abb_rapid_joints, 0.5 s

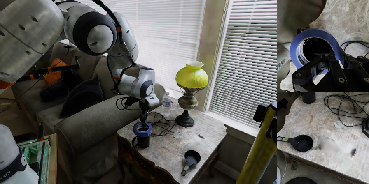R joints 4 51 18 -102 -25 148 77, 584 234 125, -3 -1 -100, 64 76 -2, 17. Camera 241 -444 717, 36 82 -45, 91 -41 0
MoveAbsJ [4.0,50.6,17.8,-102.0,-25.5,147.5,77.3], vmax, fine, tool0;
g_MoveTo 17.1;

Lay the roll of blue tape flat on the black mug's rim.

MoveAbsJ [4.8,51.5,16.8,-101.2,-26.7,149.1,77.9], vmax, fine, tool0;
g_MoveTo 0.0;
